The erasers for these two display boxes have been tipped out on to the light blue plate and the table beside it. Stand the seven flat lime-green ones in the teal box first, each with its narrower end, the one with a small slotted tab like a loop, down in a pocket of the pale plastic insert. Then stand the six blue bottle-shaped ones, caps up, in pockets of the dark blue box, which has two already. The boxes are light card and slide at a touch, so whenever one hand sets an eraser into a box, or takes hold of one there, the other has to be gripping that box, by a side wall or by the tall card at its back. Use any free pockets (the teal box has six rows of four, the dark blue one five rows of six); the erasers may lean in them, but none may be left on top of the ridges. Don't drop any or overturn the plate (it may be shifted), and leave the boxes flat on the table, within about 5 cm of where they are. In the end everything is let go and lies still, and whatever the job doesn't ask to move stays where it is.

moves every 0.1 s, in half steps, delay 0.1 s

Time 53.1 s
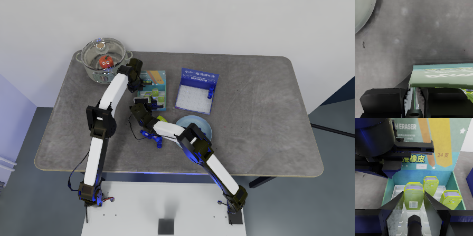C562 R466730406497533594600498504031 L452734420500594534600500502002

R501514508503500500490
R501518506
R501520506
R502516507
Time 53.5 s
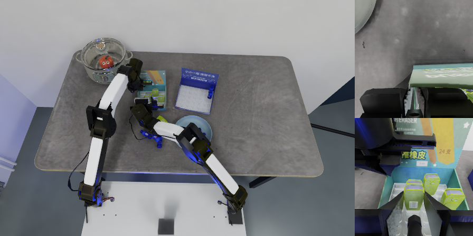C562 R466732406497533594600497505031 L452734420500594534600500502002

R503512505
R503508505
R502506504
R502506504
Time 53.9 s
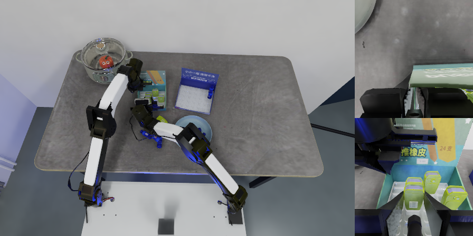C562 R466734406497532595600497504031 L452734420500594534600500502002

R502504504
R502502504
R502502504
R503502503
